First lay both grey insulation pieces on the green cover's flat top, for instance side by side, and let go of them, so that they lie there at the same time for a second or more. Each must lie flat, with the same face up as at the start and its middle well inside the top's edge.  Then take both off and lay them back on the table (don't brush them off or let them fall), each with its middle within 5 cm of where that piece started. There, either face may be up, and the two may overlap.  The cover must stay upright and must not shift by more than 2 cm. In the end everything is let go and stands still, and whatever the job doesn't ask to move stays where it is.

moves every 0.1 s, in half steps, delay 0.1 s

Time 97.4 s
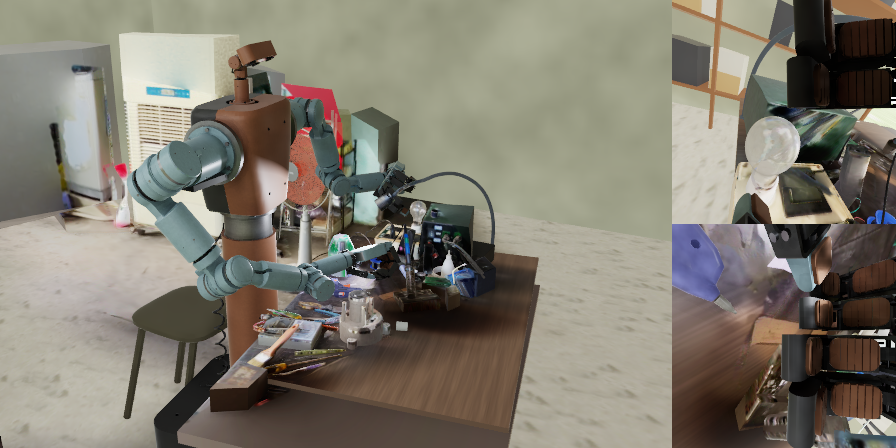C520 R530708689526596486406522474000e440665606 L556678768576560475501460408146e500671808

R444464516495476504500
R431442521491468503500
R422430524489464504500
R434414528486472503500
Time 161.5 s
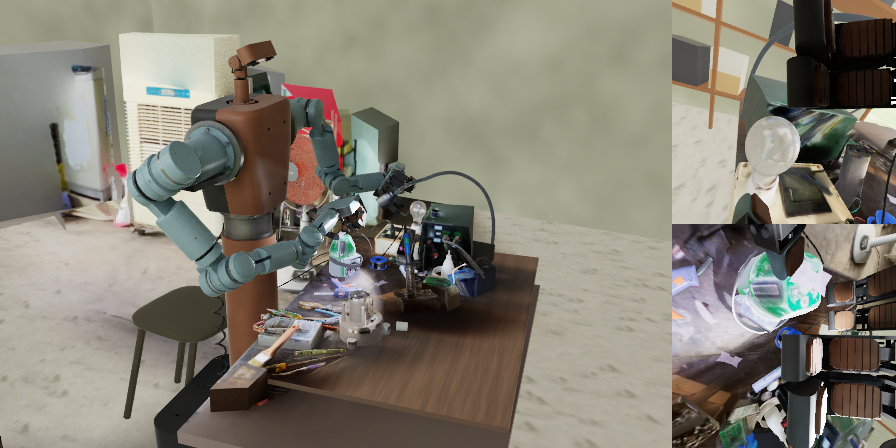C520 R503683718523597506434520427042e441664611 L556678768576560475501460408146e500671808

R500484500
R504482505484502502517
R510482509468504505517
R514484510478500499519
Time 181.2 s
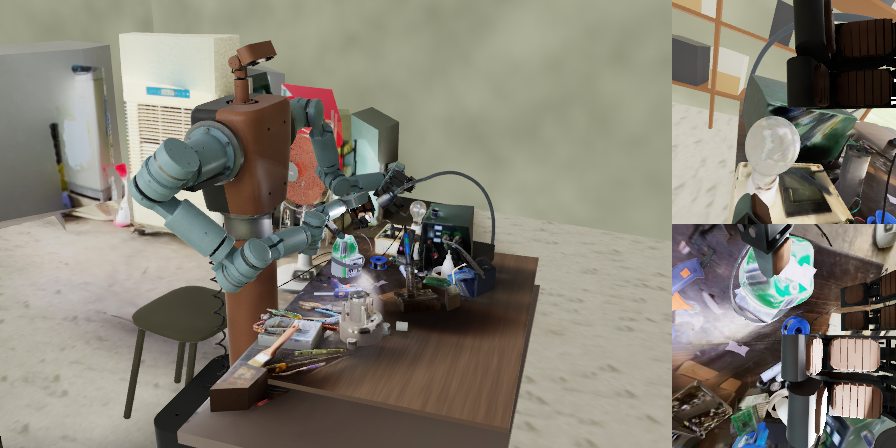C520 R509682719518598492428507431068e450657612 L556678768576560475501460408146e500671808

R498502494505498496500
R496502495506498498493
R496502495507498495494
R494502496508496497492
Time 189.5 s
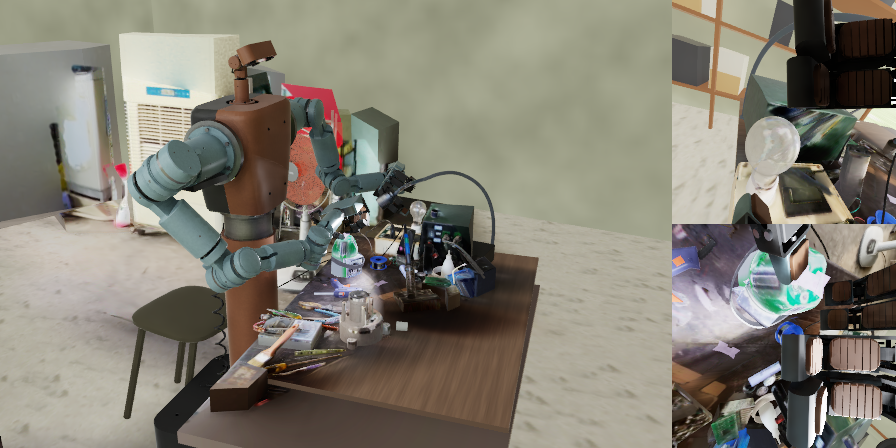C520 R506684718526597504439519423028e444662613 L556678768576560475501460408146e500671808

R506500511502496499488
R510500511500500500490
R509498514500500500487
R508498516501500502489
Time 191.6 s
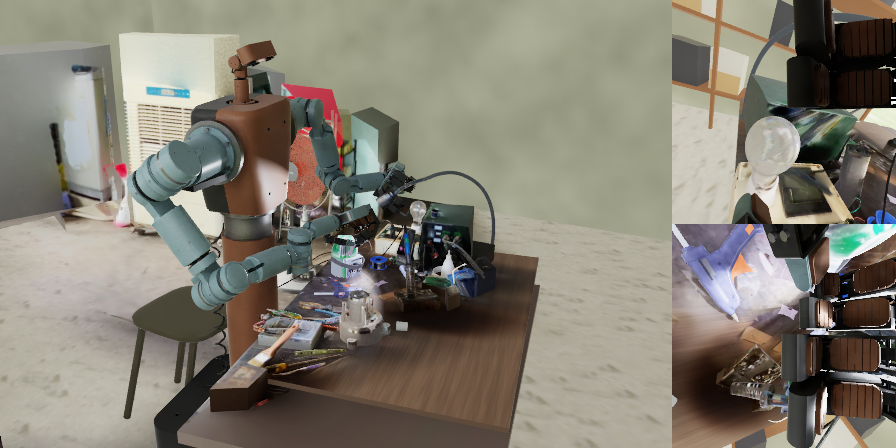C520 R515688693529594483418516446000e438666599 L556678768576560475501460408146e500671808

R561598493503514525500
R553564500497508520500
R540540505495504517500
R523526504496502506500
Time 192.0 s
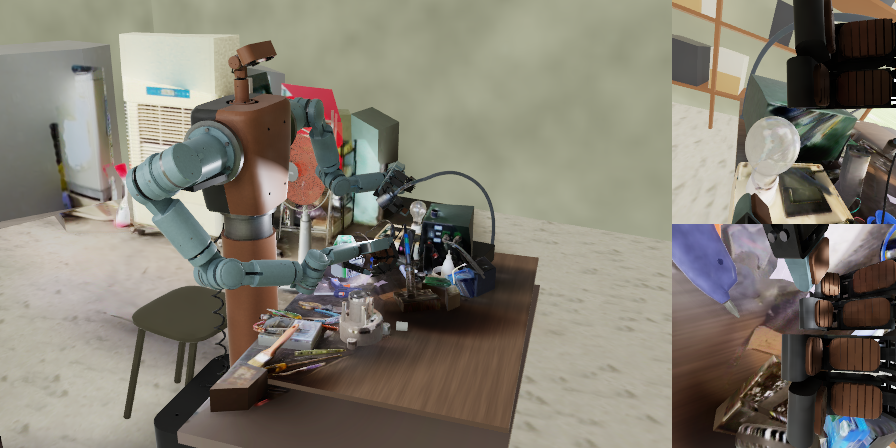C520 R526707691513597481412503453000e434669615 L556678768576560475501460408146e500671808

R505522502
R499516503
R499510503
R501502502501500502514
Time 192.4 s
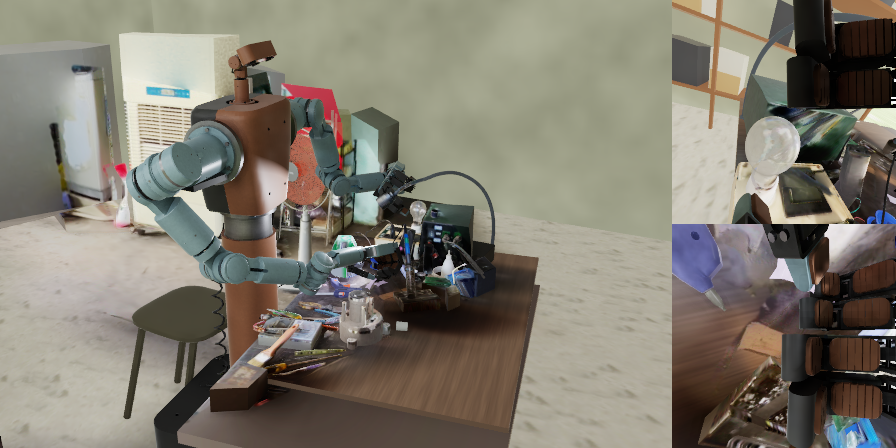C520 R528711691512597480411501454000e436667619 L556678768576560475501460408146e500671808

R500498500501500502506
R500496500
R500496500
R500494500500500500518
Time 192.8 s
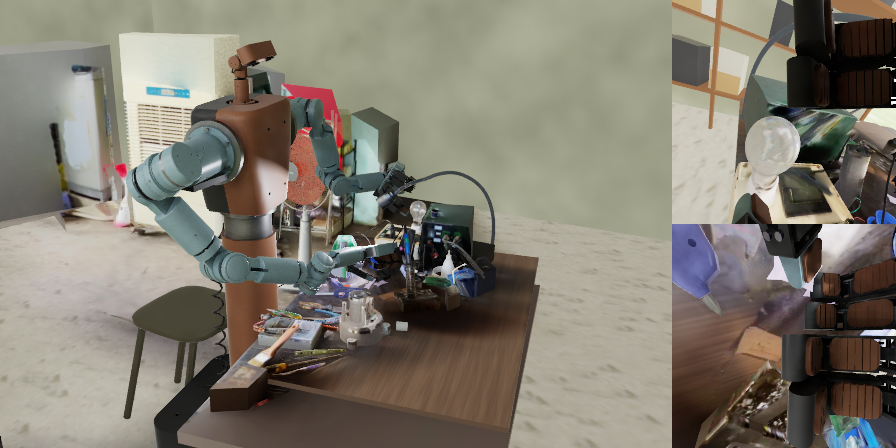C520 R528711692511598481412501453003e436667619 L556678768576560475501460408146e500671808

R500492500500500500518
R500488500499500498513
R500486500499500498507
R500492500
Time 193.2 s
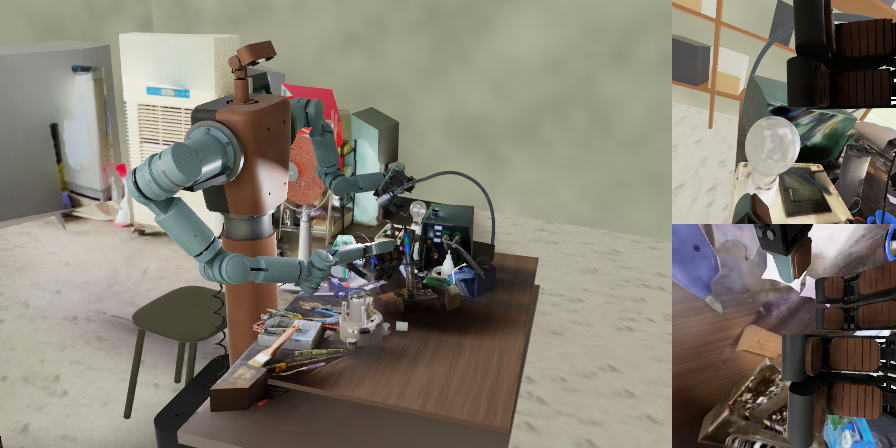C520 R528709692511597481411501454021e436667618 L556678768576560475501460408146e500671808

hold
hold
hold
R487486492504500492510
R472470487505502485510
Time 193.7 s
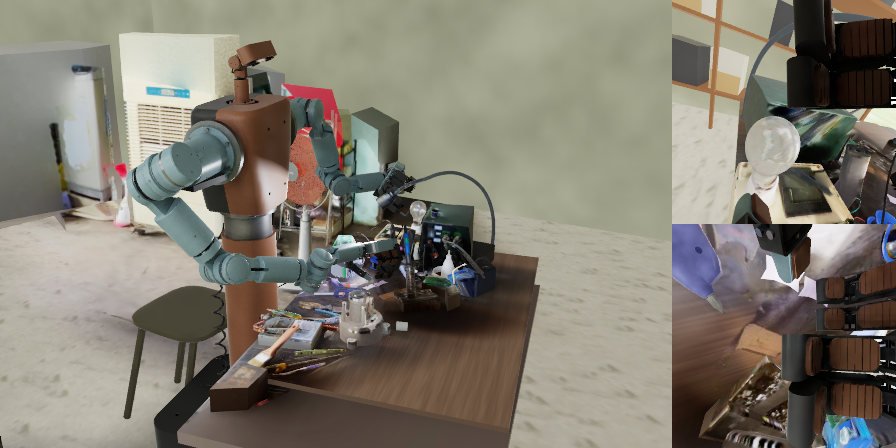C520 R527707692513597481412503453025e435668616 L556678768576560475501460408146e500671808

R458460483504506488518
R450450484505506490516
R448448485501504496523
R450448486497504503518
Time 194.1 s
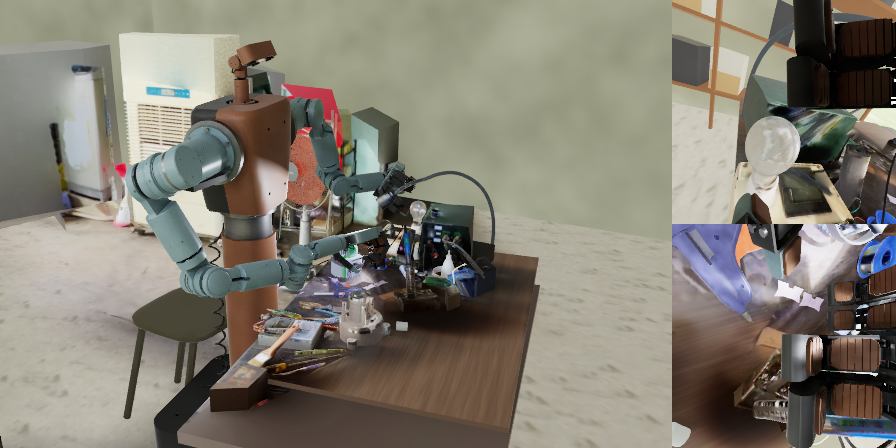C520 R518697689520597484410511457050e427672608 L556678768576560475501460408146e500671808

R466456487496500499514
R476472487496500499509
R490486495
R496498499
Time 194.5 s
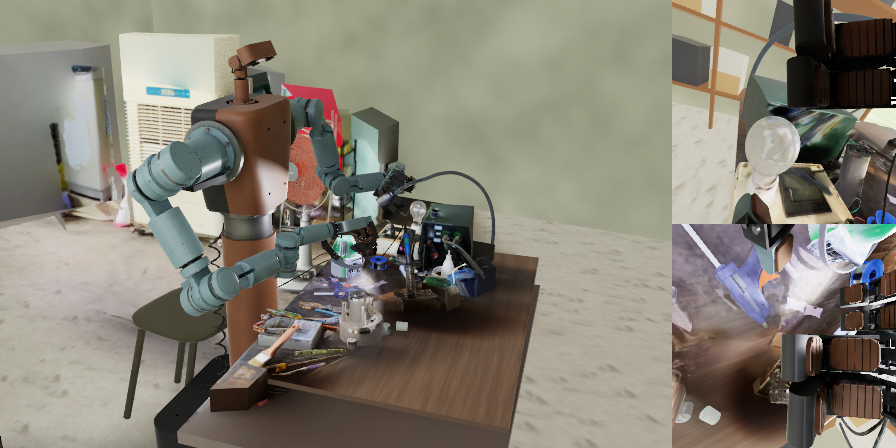C520 R511689687518597482409509459068e434667593 L556678768576560475501460408146e500671808

hold
hold
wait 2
R506466494503502501500
R512434487504504501500
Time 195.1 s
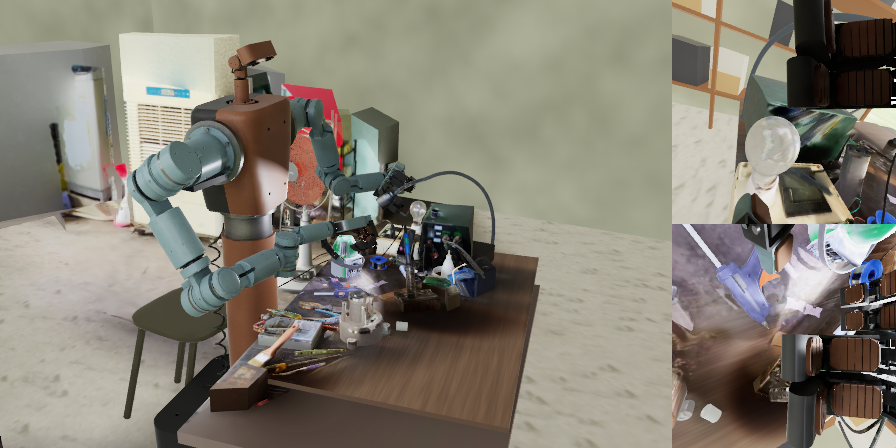C520 R511688686517597482409509459068e436665591 L556678768576560475501460408146e500671808

R521406482504506501500
R522388479507506502500
R550406480508512499506
R577428483510518498506
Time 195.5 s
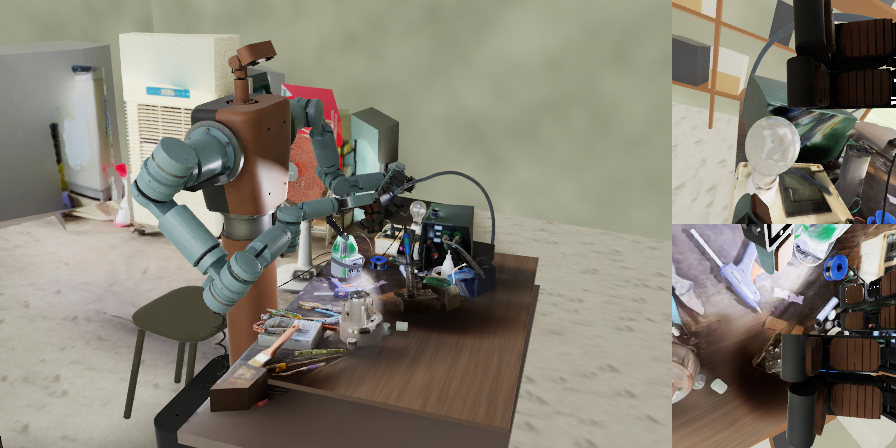C520 R516668682515598486407509465070e448653585 L556678768576560475501460408146e500671808

R598470490511522500505
R614508497509524501500
R587516500507520502500
R558508500504514501500
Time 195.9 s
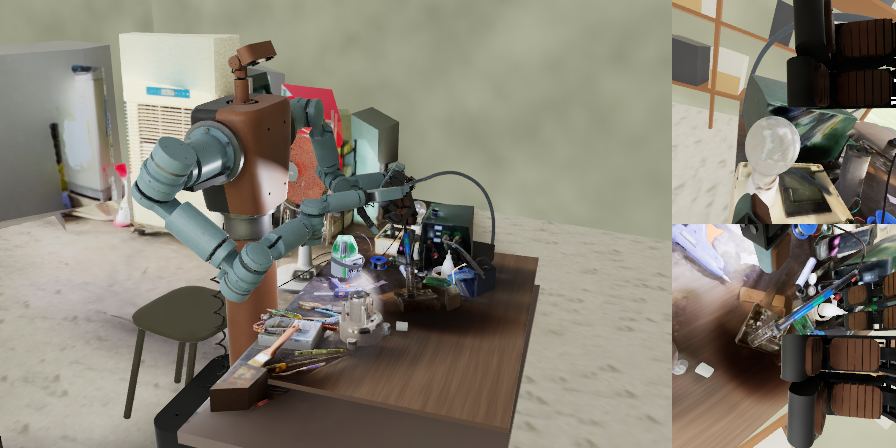C520 R538664679512599490402511482075e453651592 L556678768576560475501460408146e500671808

R528504501
R505502502
hold
hold
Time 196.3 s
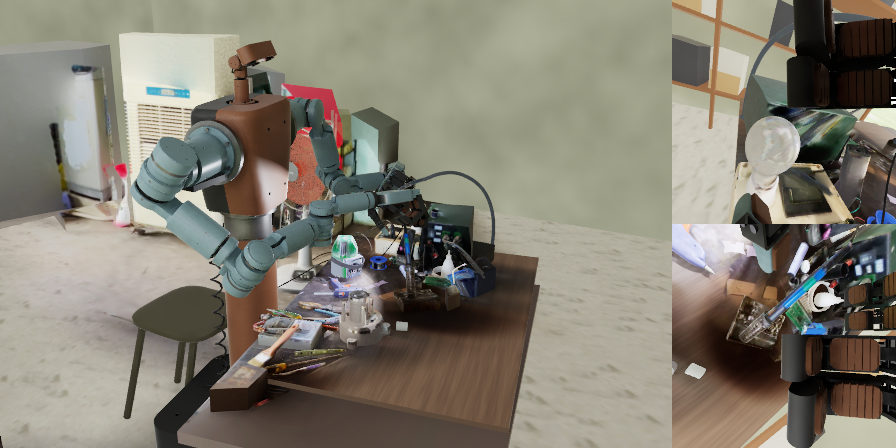C520 R543665680512599491401511487075e453653598 L556678768576560475501460408146e500671808

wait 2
R499516498
R499532498
R501548496
R501558496
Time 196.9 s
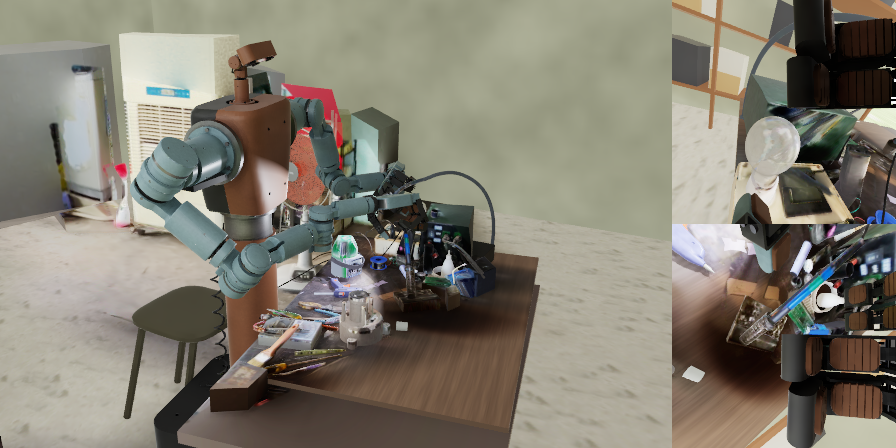C520 R543669680513599491402511486075e450656600 L556678768576560475501460408146e500671808

R497562497
R493560498
R484538497
R475516496
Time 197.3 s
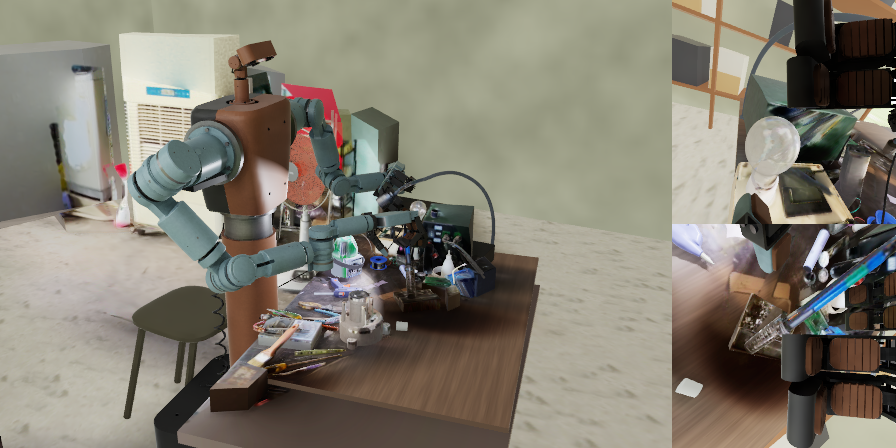C520 R542681679513599492402511486076e441664607 L556678768576560475501460408146e500671808

R477504496500498500500
R482502496500496500500
R483500495
R483500493500496500500
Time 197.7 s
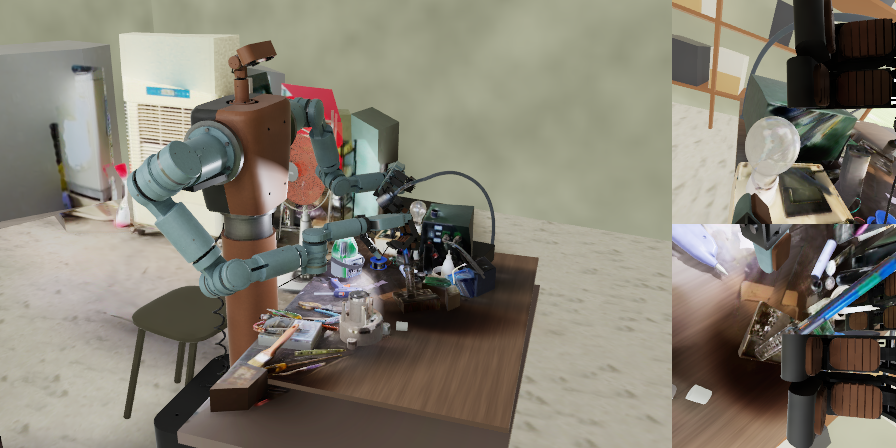C520 R537681679512599492402511485076e439666604 L556678768576560475501460408146e500671808

R483502493
R483502493500496500500
R483500493500494500500e499496473
R484500491498494501500e501496472
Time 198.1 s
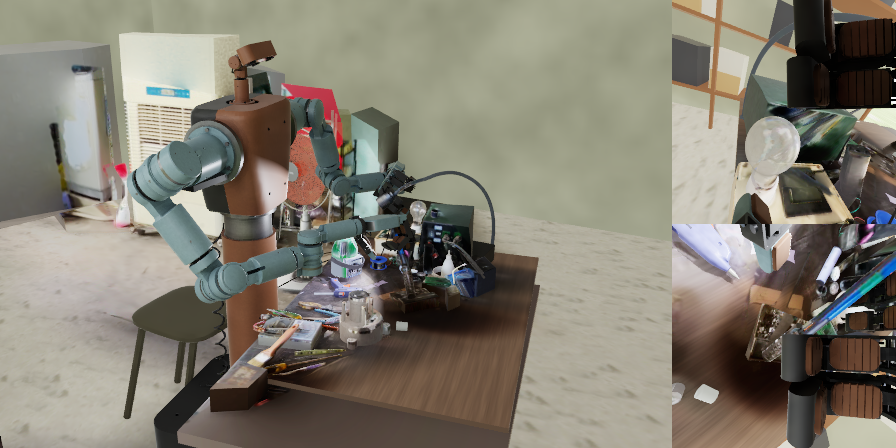C520 R534682677512599493402511482077e437667600 L556678768576560475501460408146e500671808

R487502488497494499500
R484502491503494501500
R491500493e500496483
R499500496e505494490
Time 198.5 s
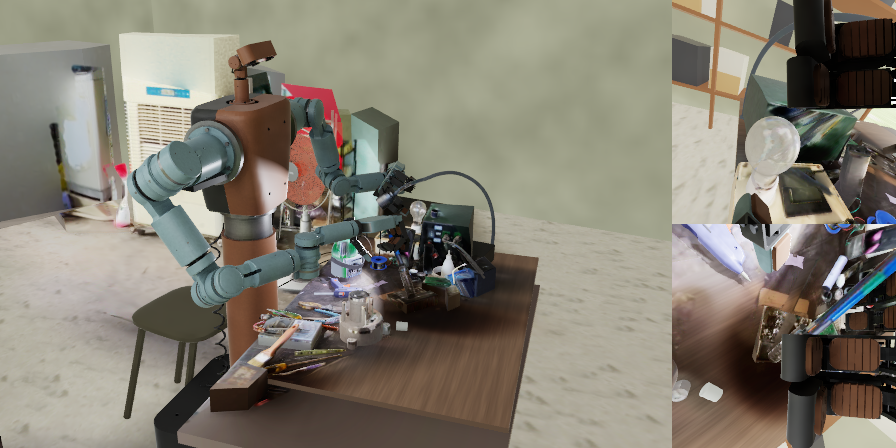C520 R530682675512599494403511477077e436667596 L556678768576560475501460408146e500671808

hold
hold
hold
R513494508
R526486514
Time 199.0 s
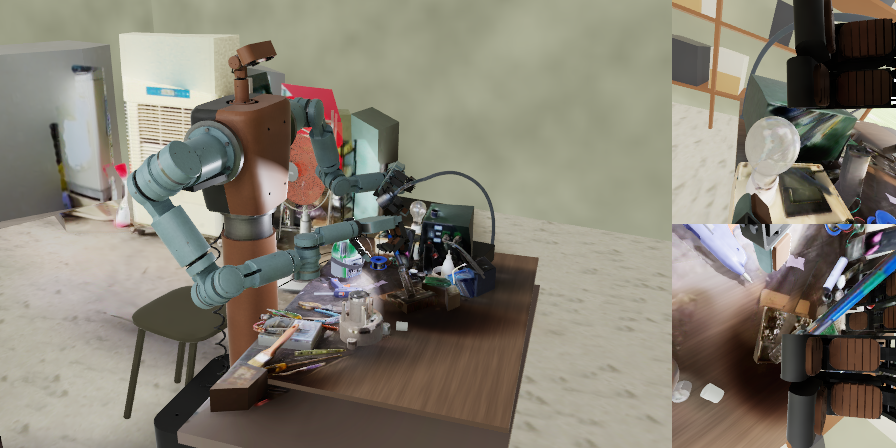C520 R531682675512599493403511477077e437665595 L556678768576560475501460408146e500671808

R519472510
R508462504
R504460501
R503460501
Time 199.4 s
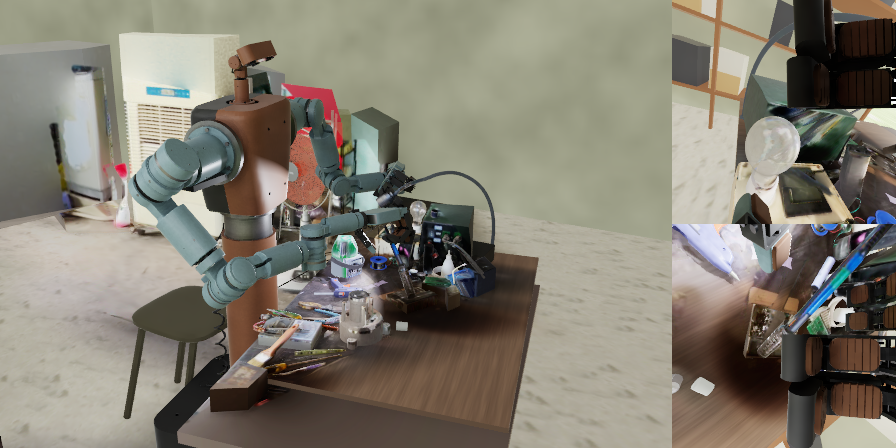C520 R534675677512599494403510477077e444659592 L556678768576560475501460408146e500671808

R502448499499494498500
R503436497499488498500
R502422489503476497500
R500410481506466498500
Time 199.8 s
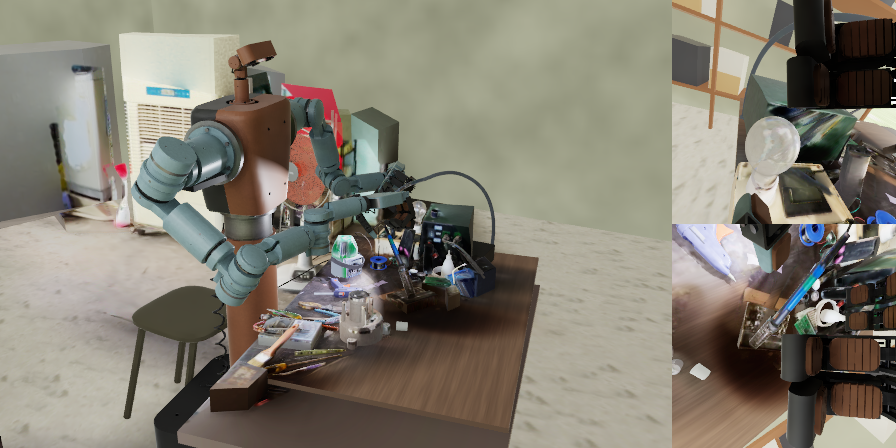C520 R534663677513599495405511470077e452649585 L556678768576560475501460408146e500671808

R501416474509466497495
R501426472511464496495
R497448480509472501500
R503462484506484500500
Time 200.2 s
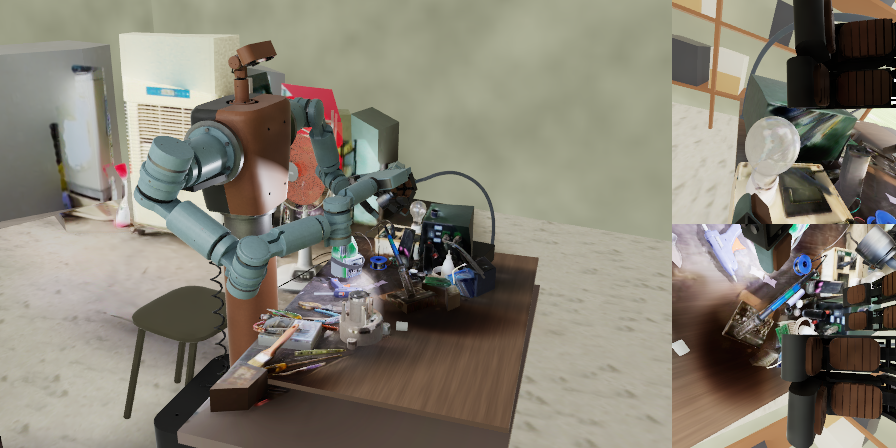C520 R533647672514599506417515446073e454642579 L556678768576560475501460408146e500671808

R502484493504492499500
hold
hold
hold
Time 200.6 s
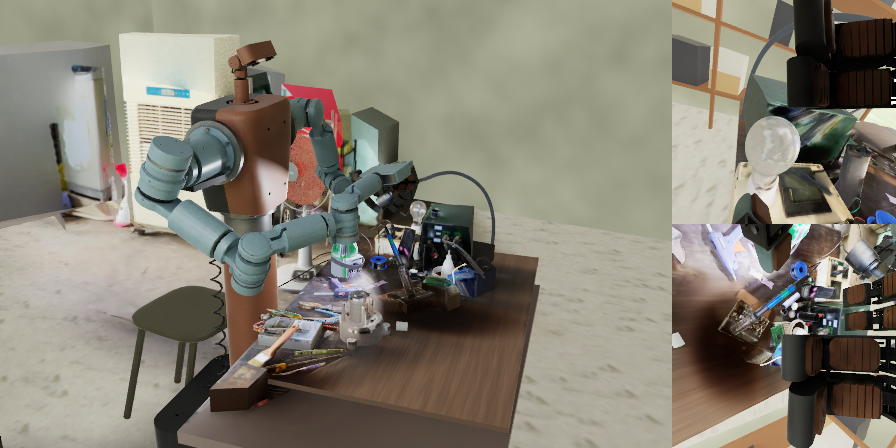C520 R533643671514599509420517442073e455640579 L556678768576560475501460408146e500671807

hold
L495466491
L489430483
L478436463
L466454446e465518491
L462474435e453522494
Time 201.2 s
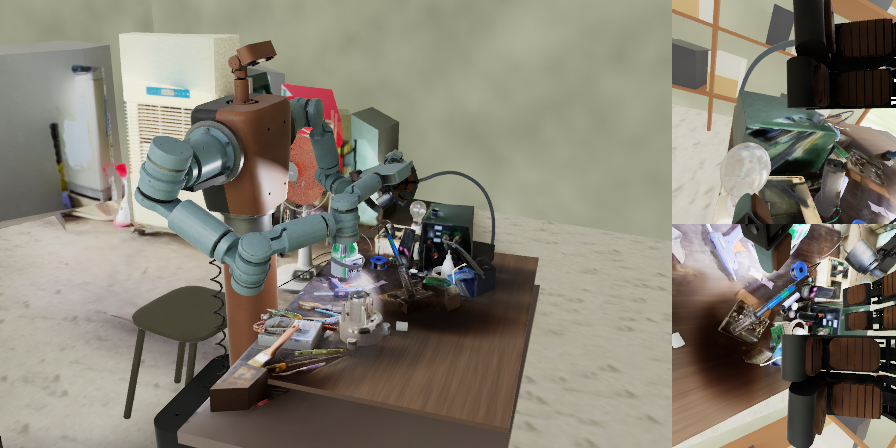C520 R533643671514599509420517442073e455640579 L553666762576560475502460408146e500672803

L457492428
L473496450
L489500474
L493500481
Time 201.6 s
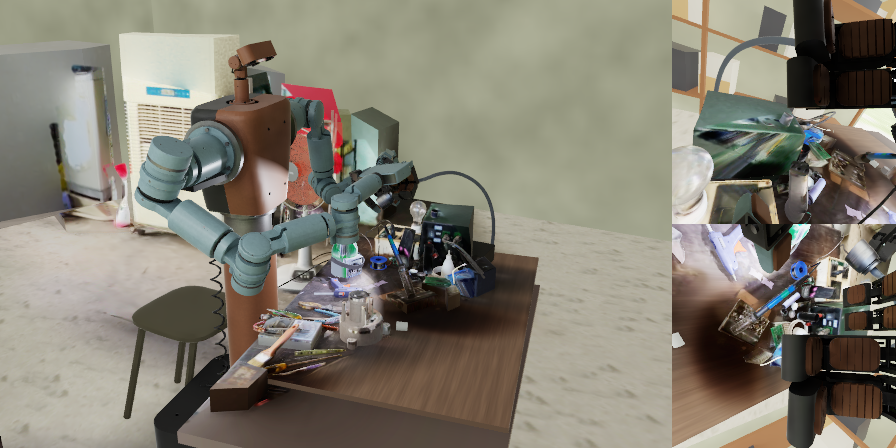C520 R533643671514599509420517442073e455640579 L546663750576560474501460408146e493676798

L493500481
L491500482
L491500482e489504498
L493500481
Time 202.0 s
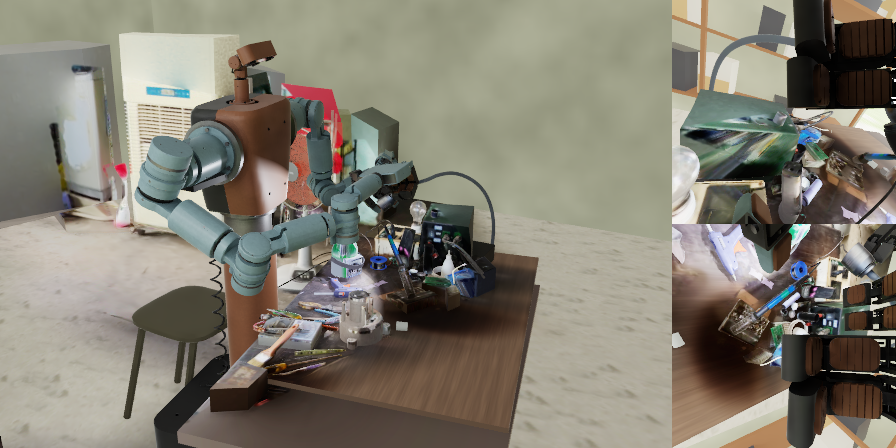C520 R533643671514599509420517442073e455640579 L545663747576559475501460409144e491676796

L492500484
L496500489
L497500491
L496500495
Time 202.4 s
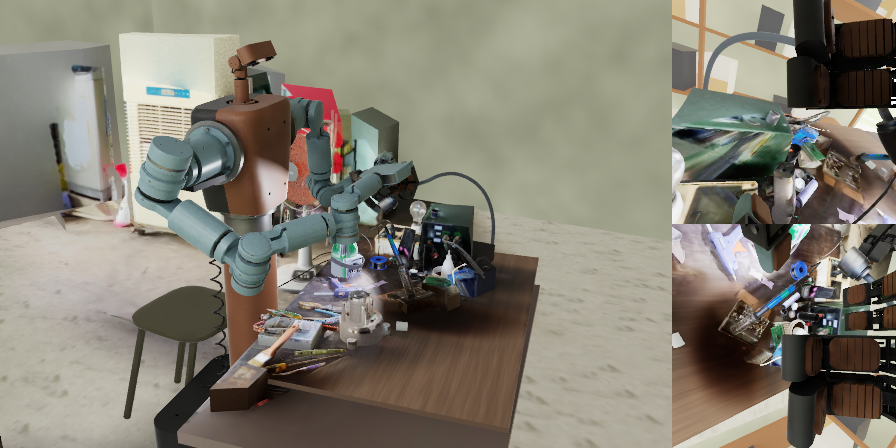C520 R533643671514599509420517442073e455640579 L544663744576560475501460409142e490677795

hold
hold
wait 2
L506500517
L512500534
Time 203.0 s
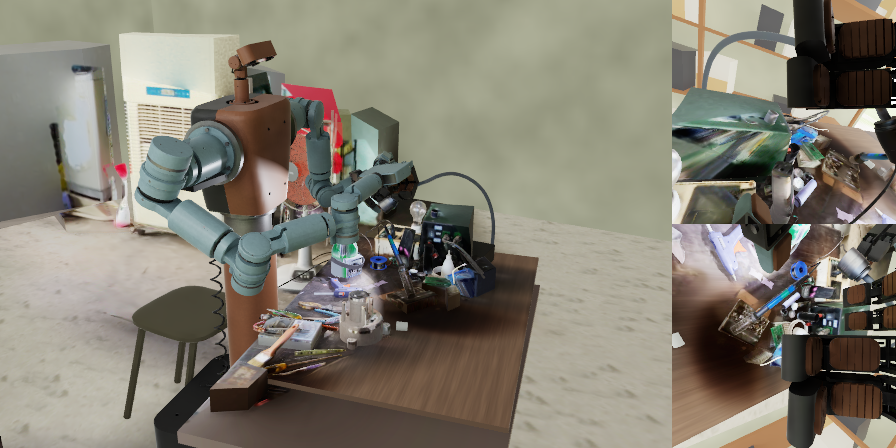C520 R533643671514599509420517442073e455640579 L544664744576560474501460408144e490677796

L525500557
L531500574
L529500568
L525500557
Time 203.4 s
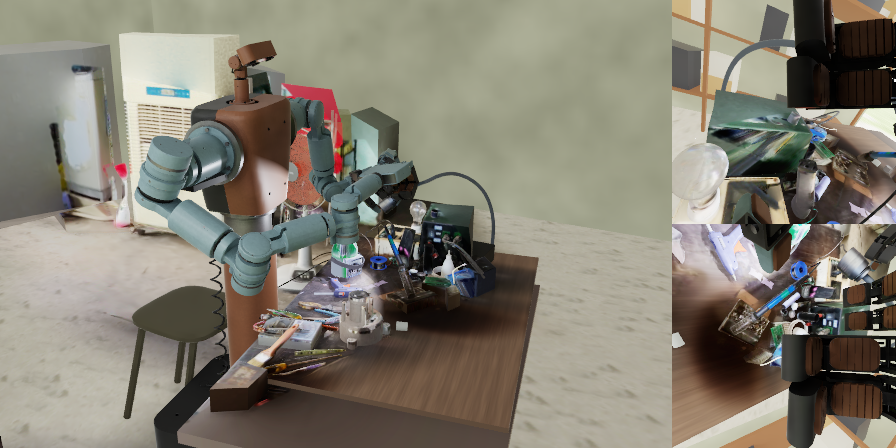C520 R533643671514599509420517442073e455640579 L548664756575560474501460408145e494675803

L513500529
L504500505e498496518
Le494498513
hold
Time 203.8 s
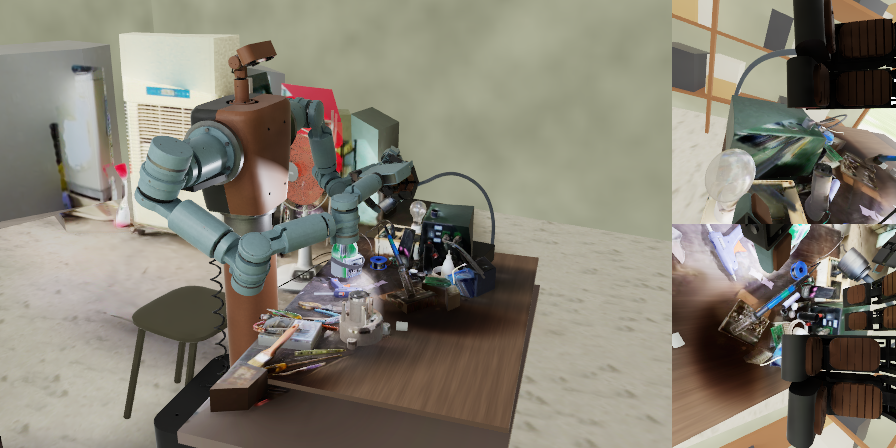C520 R533643671514599509420517442073e455640579 L551664761576560475502459409145e496673808

hold
hold
hold
hold
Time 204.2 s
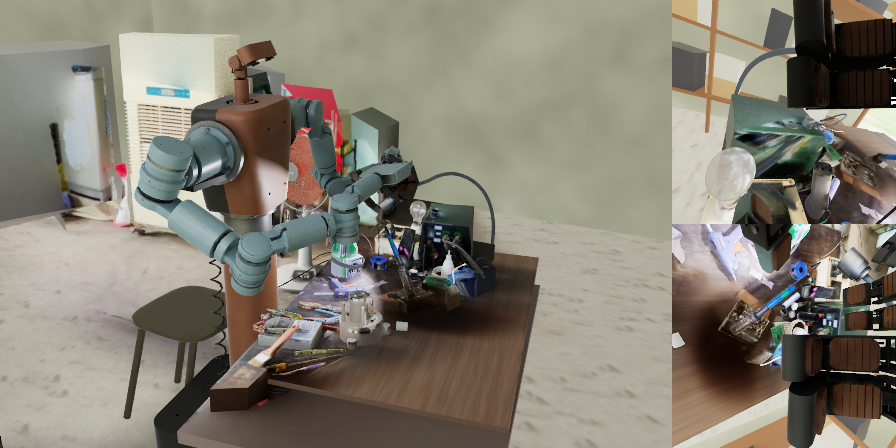C520 R533643671514599509420517442073e455640579 L551664762576560475501460409145e496673808

hold
hold
hold
hold
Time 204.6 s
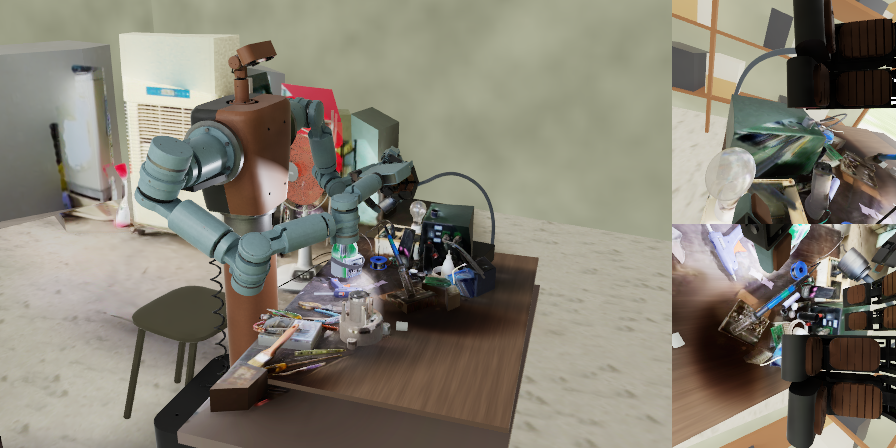C520 R533643671514599509420517442073e455640579 L551664762576560475501460409145e496673808

hold
hold
hold
hold
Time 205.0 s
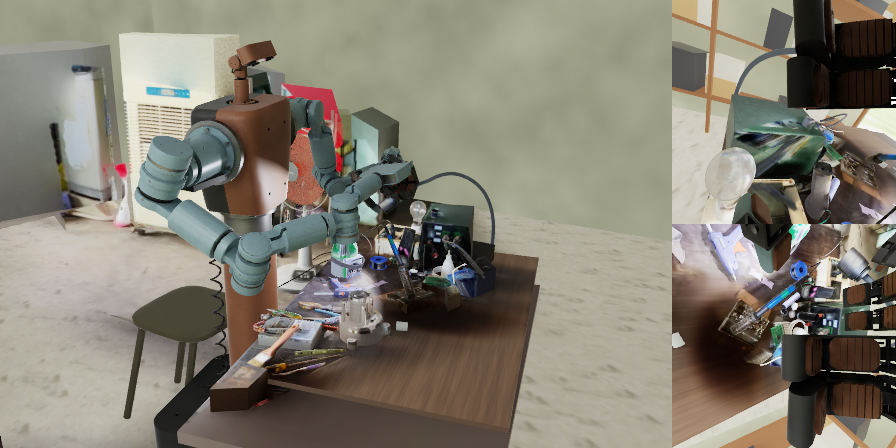C520 R533643671514599509420517442073e455640579 L551664762576560475501460409145e496673809

done
